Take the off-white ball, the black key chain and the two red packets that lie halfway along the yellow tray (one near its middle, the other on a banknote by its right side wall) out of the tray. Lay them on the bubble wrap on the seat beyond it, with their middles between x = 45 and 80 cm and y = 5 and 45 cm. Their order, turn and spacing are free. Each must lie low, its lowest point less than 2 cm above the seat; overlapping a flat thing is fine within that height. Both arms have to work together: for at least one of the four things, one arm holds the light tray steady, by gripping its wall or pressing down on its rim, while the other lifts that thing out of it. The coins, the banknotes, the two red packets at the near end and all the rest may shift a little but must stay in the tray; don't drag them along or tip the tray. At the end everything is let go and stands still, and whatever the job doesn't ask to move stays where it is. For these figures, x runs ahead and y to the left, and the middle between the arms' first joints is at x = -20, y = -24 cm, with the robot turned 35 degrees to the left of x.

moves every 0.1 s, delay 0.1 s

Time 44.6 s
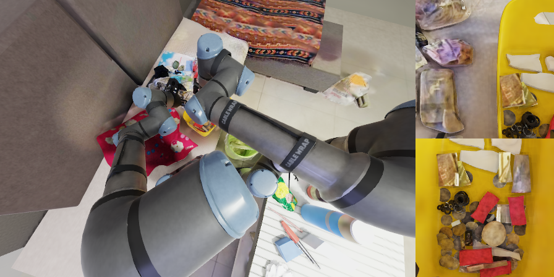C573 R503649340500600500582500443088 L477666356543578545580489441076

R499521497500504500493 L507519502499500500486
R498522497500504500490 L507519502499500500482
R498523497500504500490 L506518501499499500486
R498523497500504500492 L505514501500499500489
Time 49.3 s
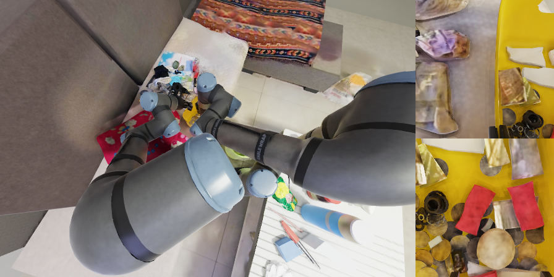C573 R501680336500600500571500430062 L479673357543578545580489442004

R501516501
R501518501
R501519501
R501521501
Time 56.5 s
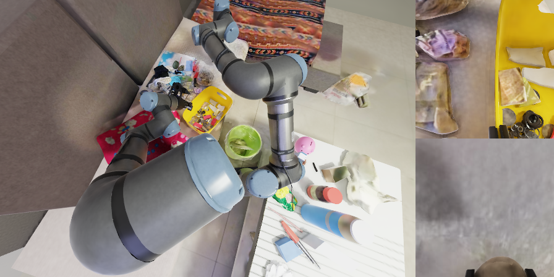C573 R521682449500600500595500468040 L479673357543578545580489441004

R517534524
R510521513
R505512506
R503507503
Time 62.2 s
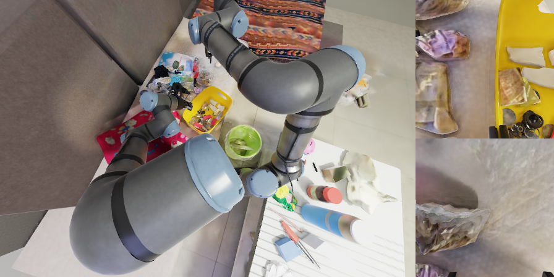C573 R517655414500600499600500492065 L479673357543578545580489441004

R477529396499450502500
R483533388499448503500
R490536383499446503500
R497538382499447503500
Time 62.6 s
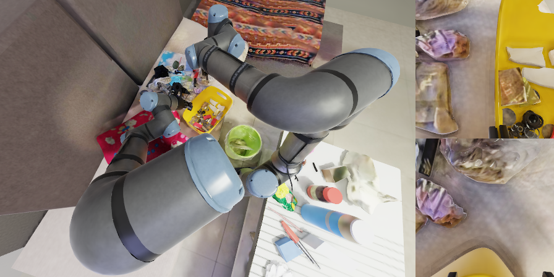C573 R511662390499600498595502532065 L479673357543578545580489441004

R504539384500448503500
R510539390500451503500
R514537399500455503500
R516533412500461502500
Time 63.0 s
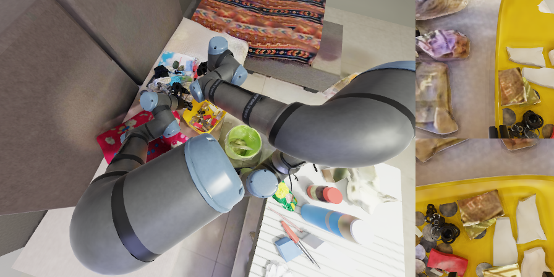C573 R511671362498600497573504569065 L479673357543578545580489441004

R516528428499468502500
R513521448500477501500
R508513467500485501500
R504507481500492501500
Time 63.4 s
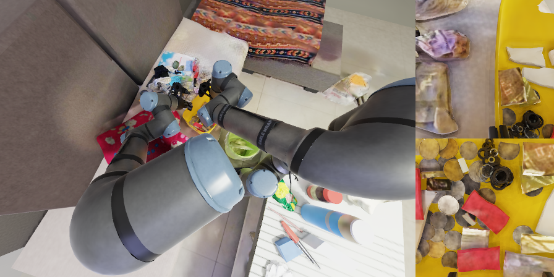C573 R515678344498600496551505586065 L479673357543578545580489441004

R502503490500496501500
R500501495
R500501498
hold
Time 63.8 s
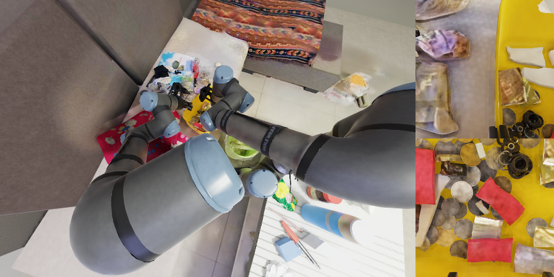C573 R516679341498600495546505589065 L479673357543578545580489441004

hold
hold
hold
R499505500499500500500
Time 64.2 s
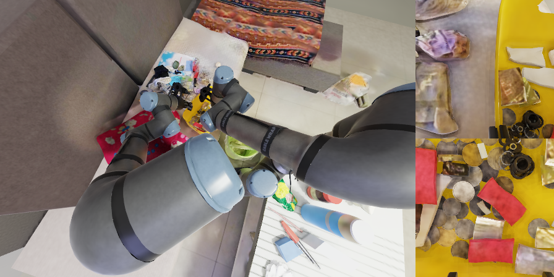C573 R516679340497600495546505589065 L479673357543578545580489441004

R498511500498500500500
R497517500497500501500
R497517500
R497519499
R497521498
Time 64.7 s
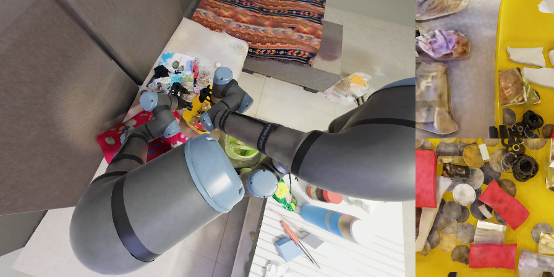C573 R515682340496600494546507589065 L479673357543578545580489441004

R498522498498500501500
R498524498
R497525498497500501500
R498523498
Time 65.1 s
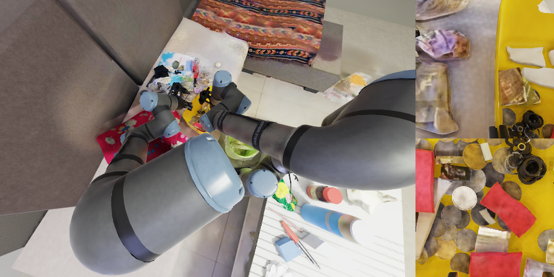C573 R514687340496600492545509589065 L479673357543578545580489441004

R498523498
R499523498
R499524498
R500520498
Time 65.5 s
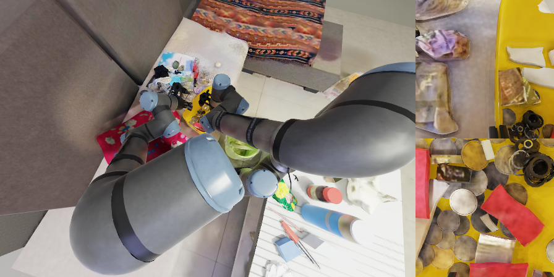C573 R514693340495599491545510588065 L479673357543578545580489441004

R500516498
R500513498
R500509499
R500506499
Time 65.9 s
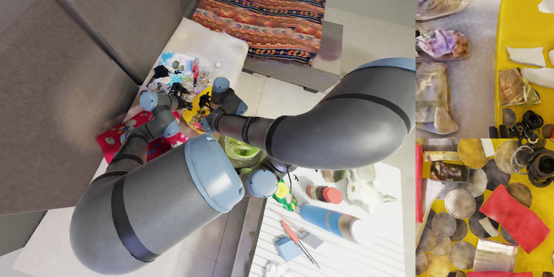C573 R514697339495599491545511589065 L479673357543578545580489441004

R500504499500500500460
R500503499500500500460
R500502499500500500460
hold
